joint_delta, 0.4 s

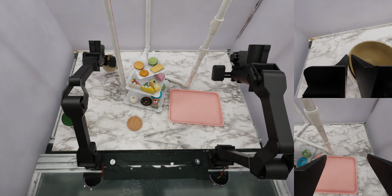R joints -2 71 83 -57 0 0, 328 -321 307, 70 -3 -71, -4 -100 1, 84. L joints -1 122 95 -15 -7 9, 582 311 126, 74 10 -66, -4 -98 -19, 5. Camera -106 44 850, 49 -1 -87, -1 -100 0

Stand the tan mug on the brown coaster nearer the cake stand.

R500500500500500500502 L528266198560462456495
